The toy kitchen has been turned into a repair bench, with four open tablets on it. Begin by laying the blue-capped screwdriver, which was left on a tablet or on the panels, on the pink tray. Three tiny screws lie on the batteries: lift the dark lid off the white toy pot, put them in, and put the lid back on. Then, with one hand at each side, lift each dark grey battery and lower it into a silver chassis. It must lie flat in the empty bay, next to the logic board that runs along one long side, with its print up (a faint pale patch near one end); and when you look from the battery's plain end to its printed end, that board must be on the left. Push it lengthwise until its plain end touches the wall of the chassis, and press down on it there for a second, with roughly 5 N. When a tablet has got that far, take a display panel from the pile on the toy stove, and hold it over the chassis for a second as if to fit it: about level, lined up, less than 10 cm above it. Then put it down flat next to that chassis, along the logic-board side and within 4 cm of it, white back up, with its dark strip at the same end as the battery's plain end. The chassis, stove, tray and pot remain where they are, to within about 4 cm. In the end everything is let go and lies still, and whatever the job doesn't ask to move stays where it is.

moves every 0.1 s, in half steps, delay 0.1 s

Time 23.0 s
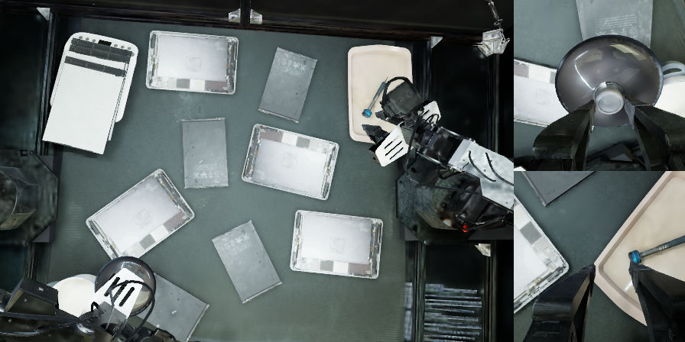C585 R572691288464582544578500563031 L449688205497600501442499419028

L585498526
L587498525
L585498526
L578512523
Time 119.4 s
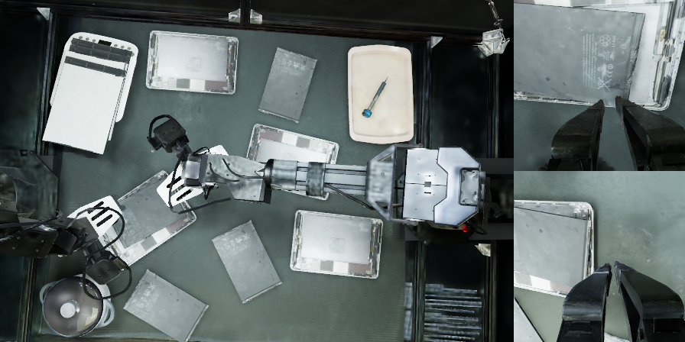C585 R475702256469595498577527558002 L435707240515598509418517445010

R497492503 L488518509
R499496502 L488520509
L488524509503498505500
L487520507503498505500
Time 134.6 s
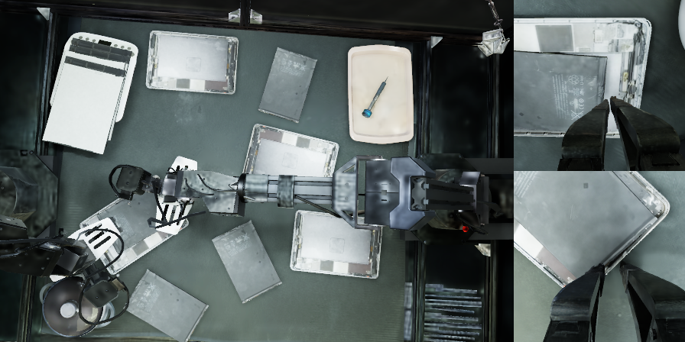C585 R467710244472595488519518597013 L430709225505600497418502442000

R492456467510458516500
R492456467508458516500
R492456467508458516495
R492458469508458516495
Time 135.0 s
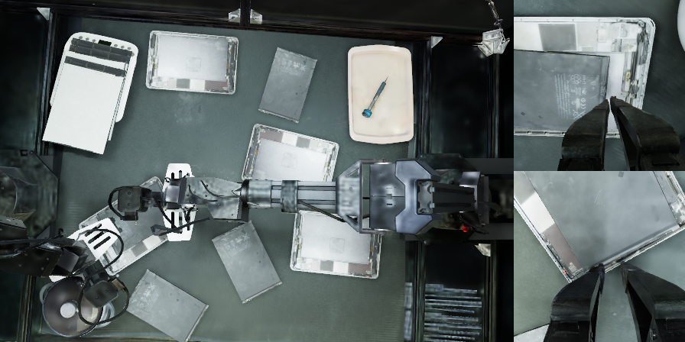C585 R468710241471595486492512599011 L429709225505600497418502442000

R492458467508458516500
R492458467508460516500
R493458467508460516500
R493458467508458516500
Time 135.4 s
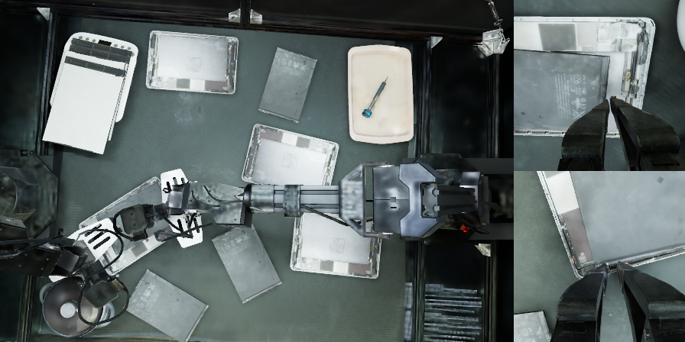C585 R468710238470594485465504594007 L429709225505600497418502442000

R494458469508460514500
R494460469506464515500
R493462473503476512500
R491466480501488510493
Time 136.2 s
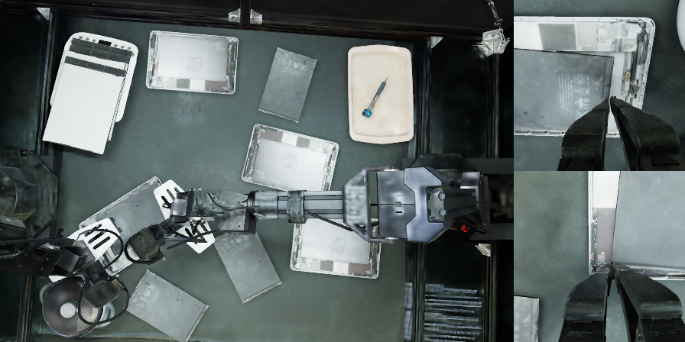C585 R469710234468593482443496582000 L429709225505600497418502442000

R495482489
R495482489
R497482488
R497482488
R497482488
R495482489
R496484491
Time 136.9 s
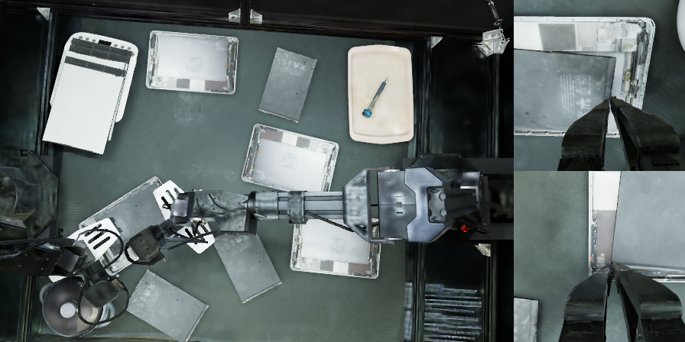C585 R468710234468593482442496581000 L429709225505600497418502442000

R494484493
R494484500
R495488503
R497490503
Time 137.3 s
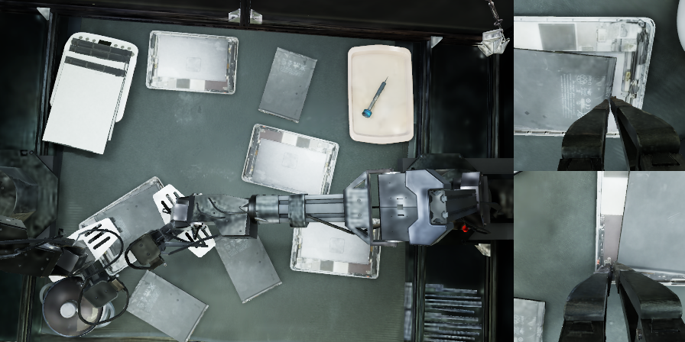C585 R468709232467593481441496581000 L429709225505600497418502442000

R497494505
R499498504
R499500504
R499498502
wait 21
R494500493
R490500484
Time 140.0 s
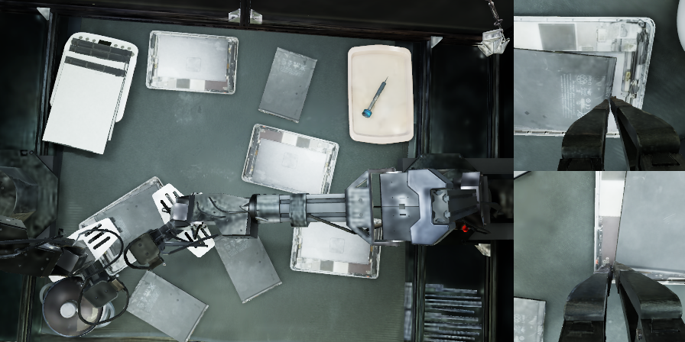C585 R468708232467592481442496582000 L429709225505600497418502442000

R487500481
R489504482
R496512483
R498518484
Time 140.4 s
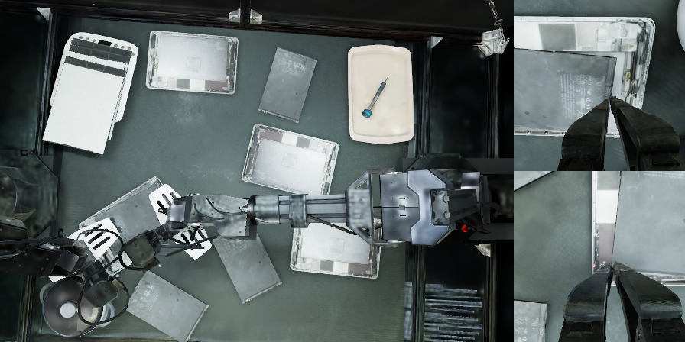C585 R466705232465592482443495582000 L429709225505600497418502442000

R500524485
R501530487501496496500
R503534487500496494500
R505534488500496494500
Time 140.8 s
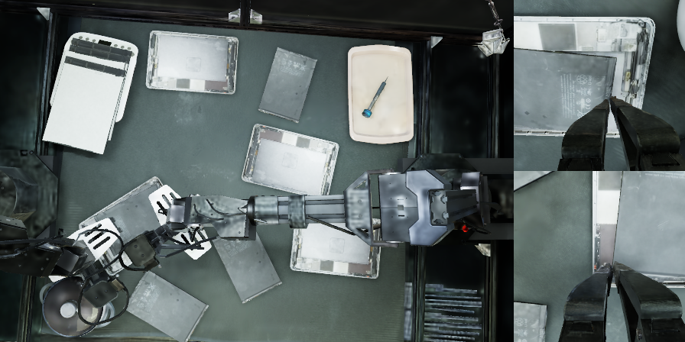C585 R467707232466592482443496582000 L429709225505600497418502442000

R503528487
R501524487
R501522487
R501520487
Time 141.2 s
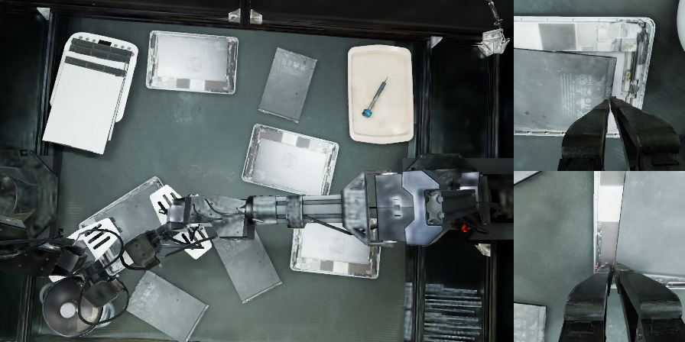C585 R467708232467593482443496582000 L429709225505600497418502442000

R501518487
R501518487
R499514490
R499506494
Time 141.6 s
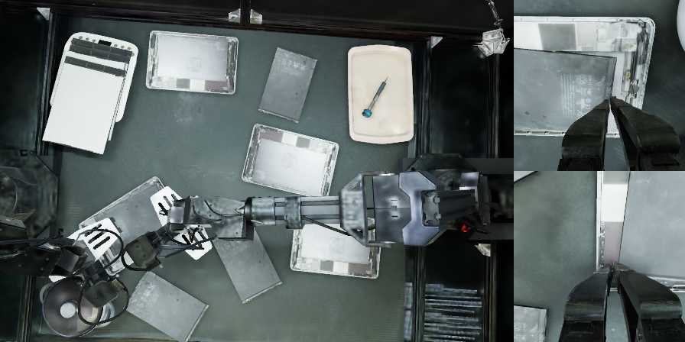C585 R467710230469593481442497581000 L429709225505600497418502442000

hold
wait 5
R502504500
R502506500
R502506500
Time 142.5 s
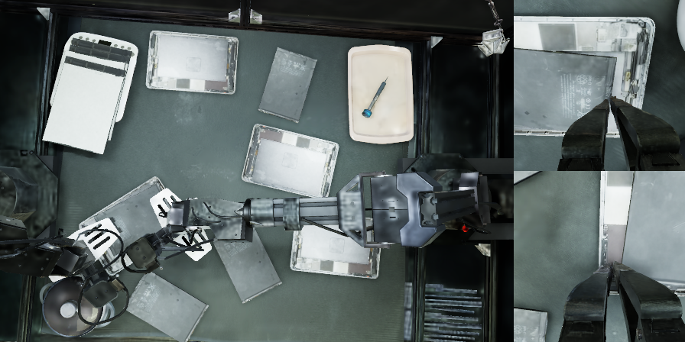C585 R467711230468593481442496581000 L429709225505600497418502442000

R504506499
R504506499
R504506499
R504506499
R504504501
R504504501
R504504501
R504504501
R504506501
R504504501
R504504501
hold
R504504501
R504504501
hold
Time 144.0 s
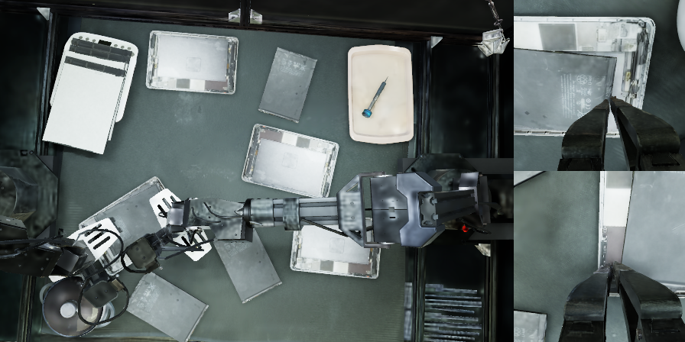C585 R466711230468593481442496581000 L429709225505600497418502442000

R502504501
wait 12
R503500503500500498514
R502500508500500498509
R503502512500500498515
R501504512500500498508
R501502510500500500506
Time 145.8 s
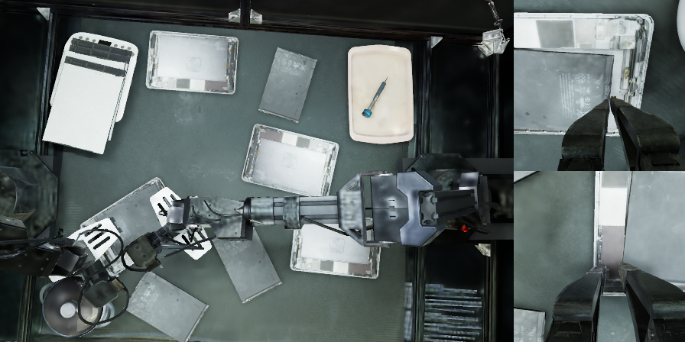C585 R467711231468593481441497581016 L429709225505600497418502442000

R500504506
R500502506
R500502506
R500502506
R500502506
R500502506
R500502506
R500502506
R500502506
R500502506
R500502506
R500502506
R500502506
R500502506
R497494505500500500496 L500500485500502500500
R497486503500500502500 L502498475500504502500
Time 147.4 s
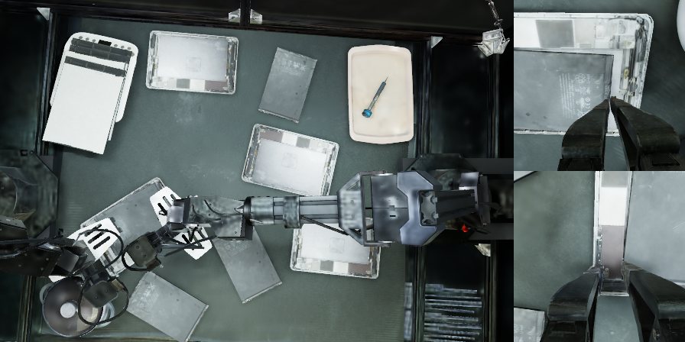C585 R467711231468593481441497581016 L429709225504600497418502442000

R496482501 L502498468500506502500
R496482501501500504500 L506496476
R493476504 L507500480
R489472505500500506500 L506502482
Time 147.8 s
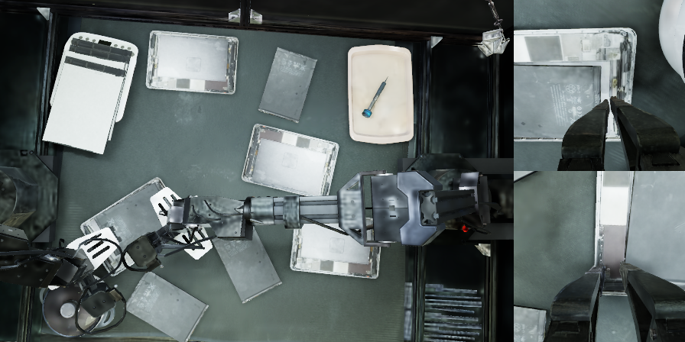C585 R467711231469593480441497581013 L429709221503600498417502445000

R489470505500500506500 L508502482500502500500
R489466505500502508500 L506502482
R488464503500500508500 L506502484
R486460502500500508500 L507502488
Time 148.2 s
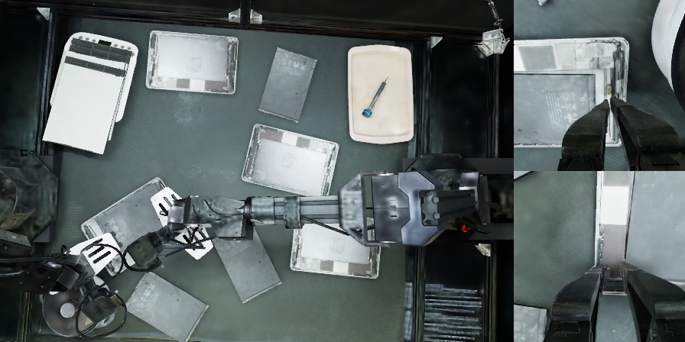C585 R468711231469593481441497581013 L429710218503600498416501446000

R483456504501502510500 L508500492
R483456504501502510500 L507498494
R482458503499502511500 L507498494
R482458503499502511500 L507498496
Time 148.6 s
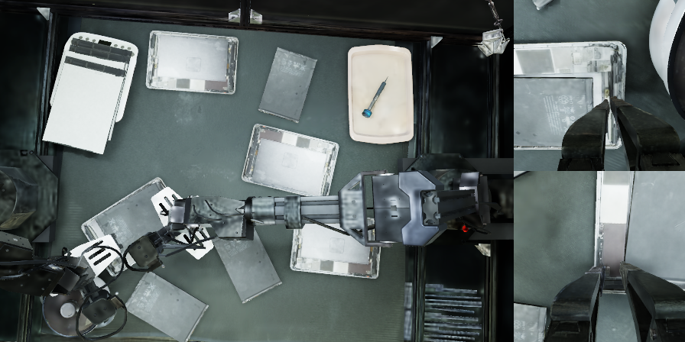C585 R468711231469593481441497581013 L429710218503600498416501446000

R482456503499502511500 L507498496
R482458503498502509500 L505498497
R482458503499502511500
R484464502500500508500
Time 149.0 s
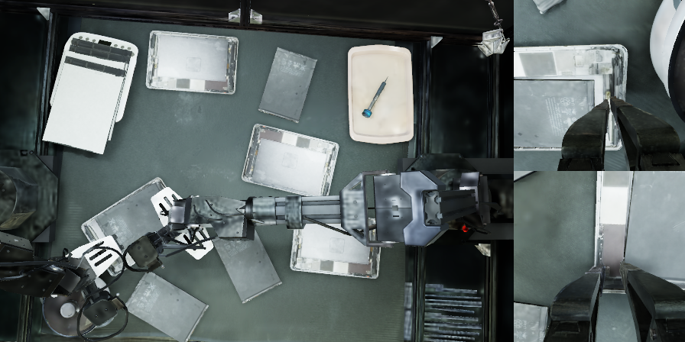C585 R467709231468593480441497581013 L430710218503600498416501446000

R488474503500500506500
R492486500
R494490501
R494494501
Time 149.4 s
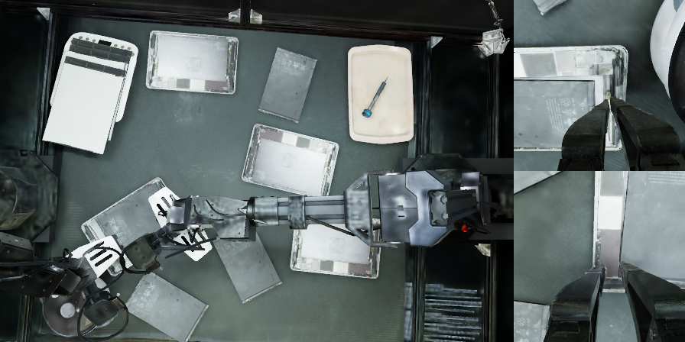C585 R466706230466592480441496581013 L430710217503600498416501446000

R496496501
hold
hold
hold
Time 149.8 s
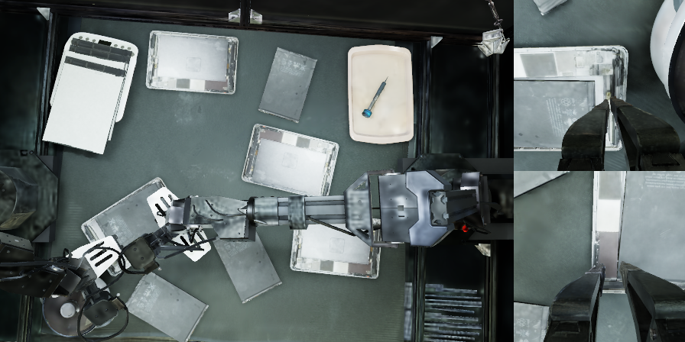C585 R466705230465592480441495581013 L430710217503600498416501446000

R491502521500502498500 L500508500501502504500
R484502541499504496500 L500514498504502507500
R481508554499508494494 L500512498503500505500
R487522553498508492494 L498508500
R490526542498506492500 L498506500500500502500
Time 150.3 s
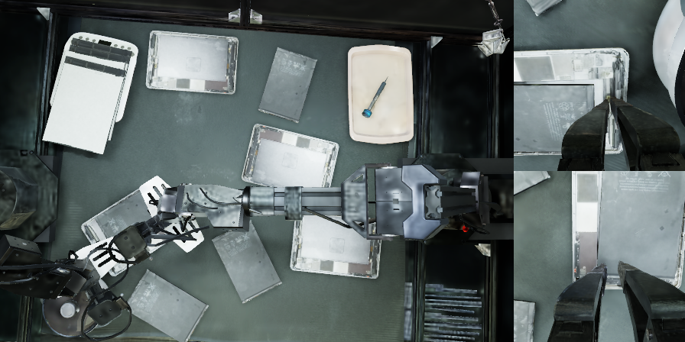C585 R462702238464591481444495583005 L430712218500600500416500446000

R493526531498504492500 L498504500
R496526524498502492500 L498504500
R498526517499502494500 L497506503500500502500
R500530515 L498504500
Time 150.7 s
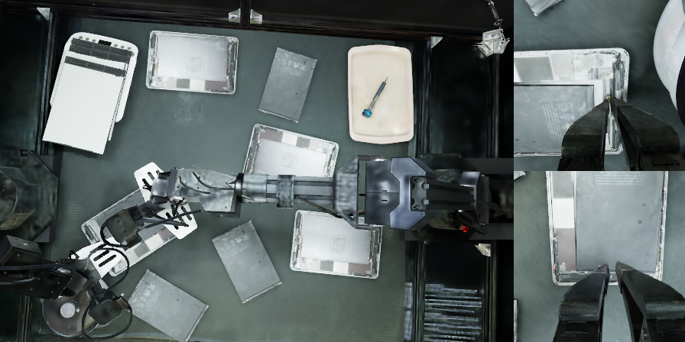C585 R460702242465592481445497584005 L430712217500600500416500446000

R501534510 L498504500
R501538510 L496504501
R501538510 L496504501
R502536510499502494500 L496504501
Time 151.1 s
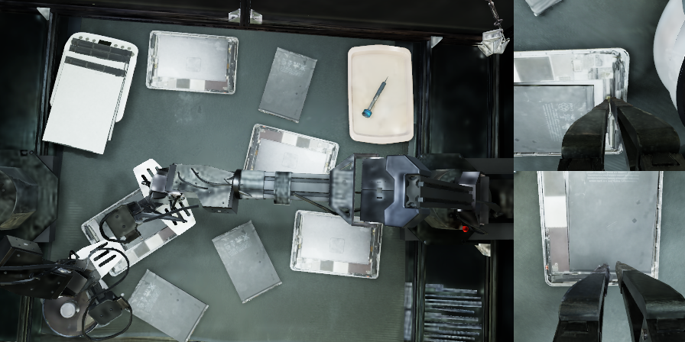C585 R459704244465592480445497584005 L430712217500600500416500446000

R503530505 L496504501
R503526505 L498504500
R504524501 L498504500
R506524500 L496504501
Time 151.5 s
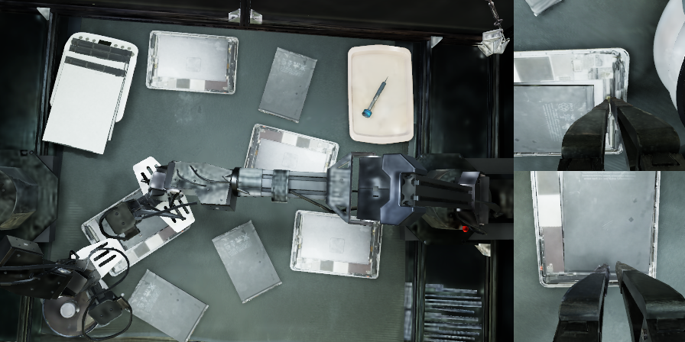C585 R459705244466592480445497584005 L430712217500600500416500446000

R506524500 L496504501
R506524500 L497504503
R504520501 L497504503
R502512501 L496504501
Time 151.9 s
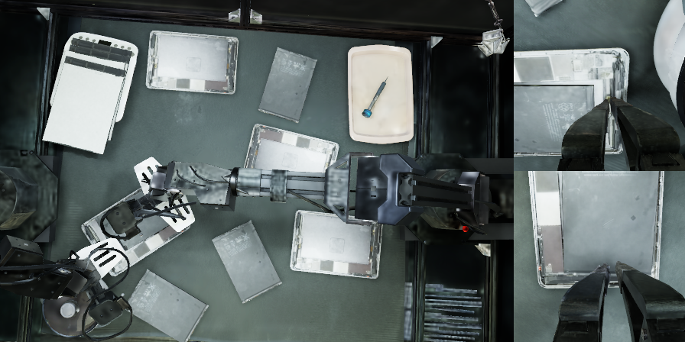C585 R459707244467592480445499584005 L430712217500600500416500446000

R500506502 L496504501
L496504501
L496504501
L496504501
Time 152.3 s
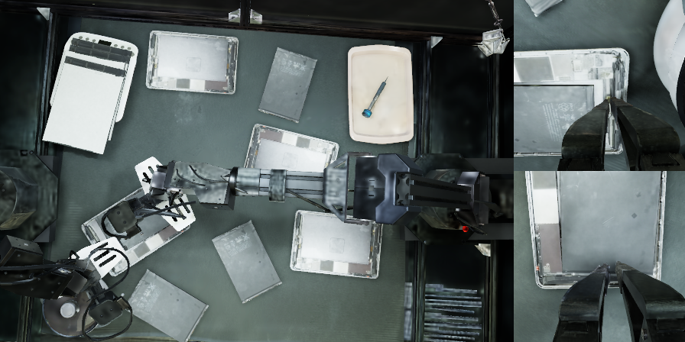C585 R460708245467592480446499584005 L430712217500600500416500446000

L496504501
L499504502500500502514
L501504504500500502509
L503502503500500500513
L503502503500500500508
L503502505500500500514
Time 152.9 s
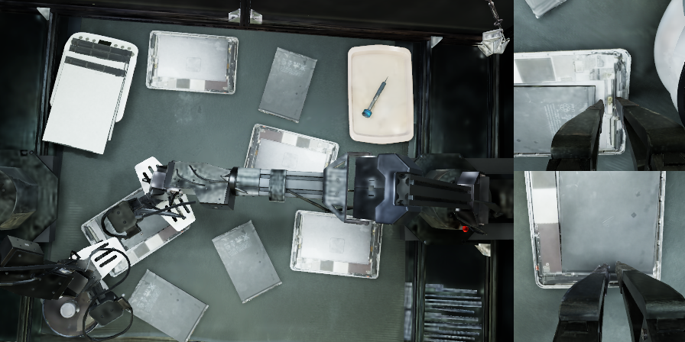C585 R459708245467592480446499584005 L430712217500600500416500446014

L503500505500502500509
L501500504500500502511
L497502503500500502507
L499502502500500502506
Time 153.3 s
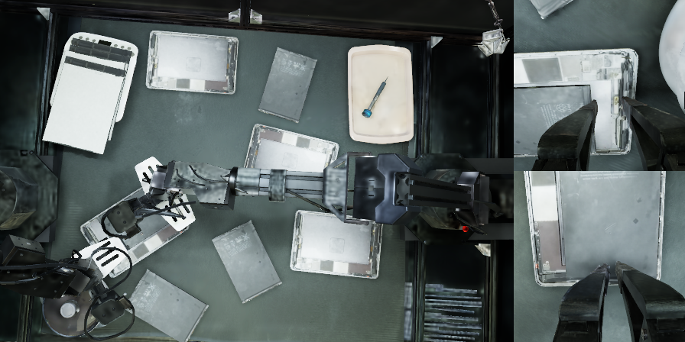C585 R459708245467592480446499584005 L431712218500600500416500446023

L497502503500500502506
L497502503500500502506
R502506500 L499500502500500500506
R504514499500500498500 L499500502500500500506
R510522499500500494500 L499502502500500500494
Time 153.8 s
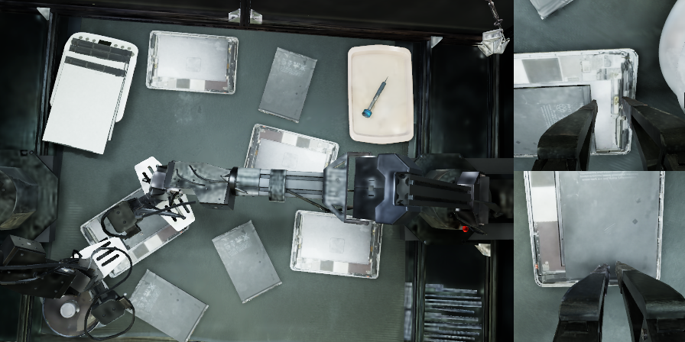C585 R459708245467592480446498584005 L431712218500600500416500446023

R515528500500500492500 L499500502500500500494
R515526502500500492500 L499488502500500500495
R516524504500498494500 L499476502
R514520505 L495462505501500496500
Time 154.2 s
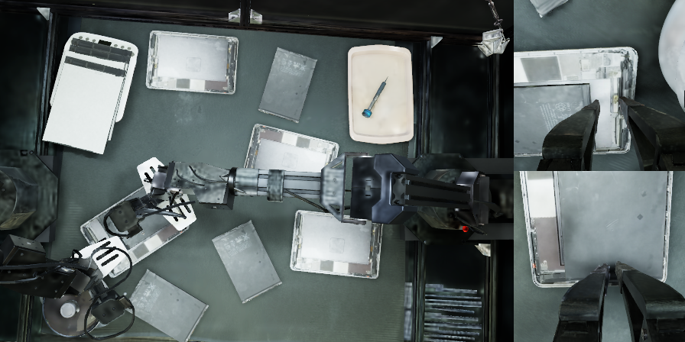C585 R460710245469593480446500584005 L430711218498600501416499446018

R511520503 L497454505502500491500
R513520503 L497462503502500491500
R514520505500500494500 L491472504504502491500
R513520503 L487480505505502488500
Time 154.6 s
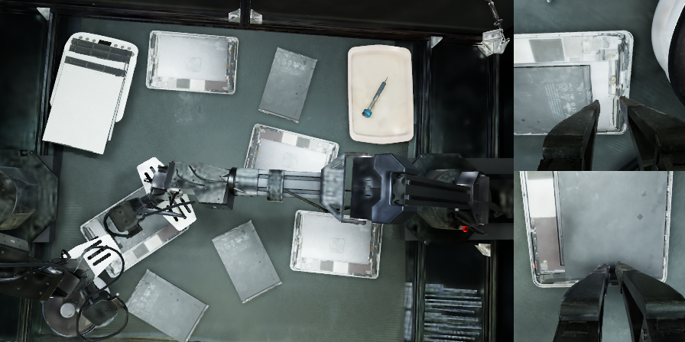C585 R460710245469593480446500584005 L429705220503600503416504445018

R514520505 L486484508505502488500
R511520503 L486486508504502491500
R511518503 L489490507504502493500
R511518503 L491490504504502493500
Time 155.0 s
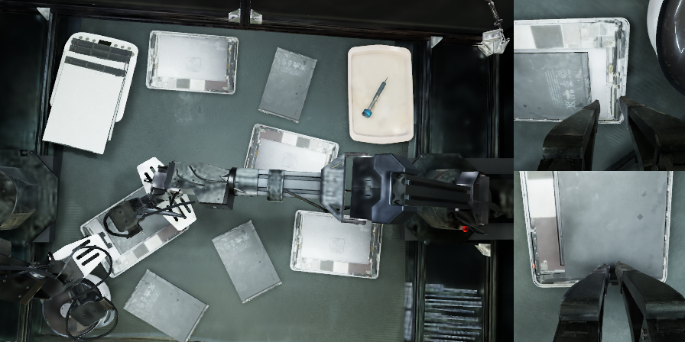C585 R460710245469593480446500584005 L427703222507600505417508445018

R511518503 L491490504504502493500
R511518501 L489490505504502493500
R511518501 L491492504502502493500
R511518501 L496494501
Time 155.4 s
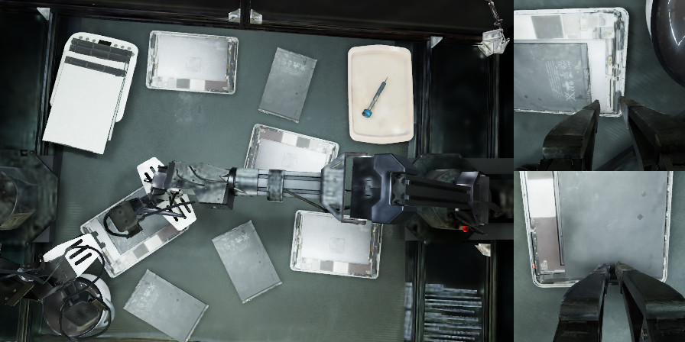C585 R460710245469593480446500584005 L425702223510599508417512446018

R511518501 L498496500
R511518501
R511518503
R511518501
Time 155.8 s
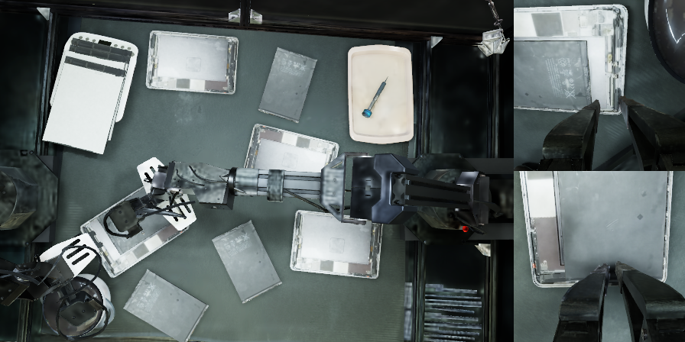C585 R460710245469593480446500584005 L425702223511599508417513446018

R511518501
R511518501
R511518501
R511518501
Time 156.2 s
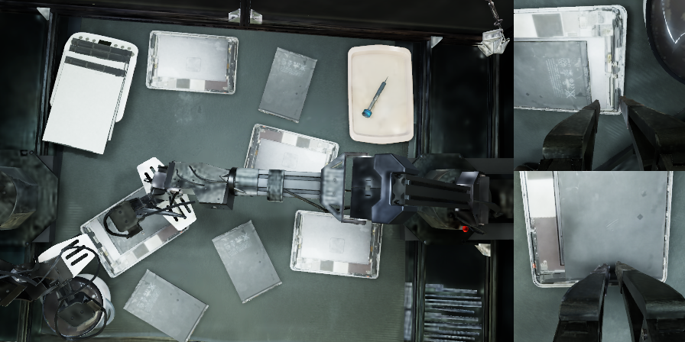C585 R460710245469593480446500584005 L425701223511599508417514446018

R511518501
R511518501
R511518501
R511518501
R511518501
R511518501
R513522501
R513526501499500494500
R513526501500500494500
R513526503500500494500
R513524503500500494500
R511522503
R513524501500500494500
R511524503
R513524501500498494500
R513524501500498494500
R513524501500500494500
R513524501500500494500
R513524501500500494500
R513524501500500494500
R513524501500500494500
R513524501500500494500
R513524501500500494500
R513524501500500494500
R513524501500500494500
R513524501500500494500
R513524501500500494500
R504500501500500500500 L488500503496490501500
R494478501499500504500 L478498502494480501500
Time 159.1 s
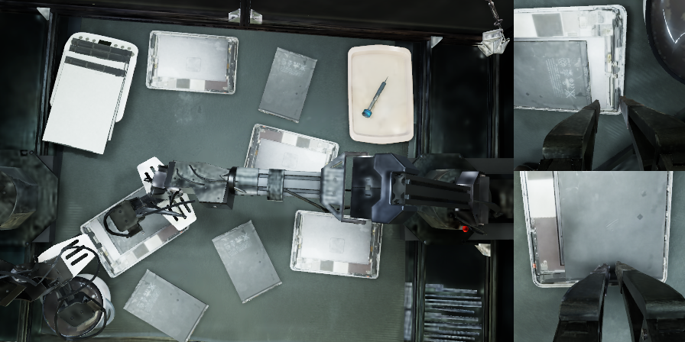C585 R460710245469593480446500584005 L424701223511599507418513445018

R490454502500500508500 L468498504490468502500
R486428503501500512500 L465498507488462503500
R503412497504500515500 L475498506486458503500
R521400486504500517500 L486498508486456503500
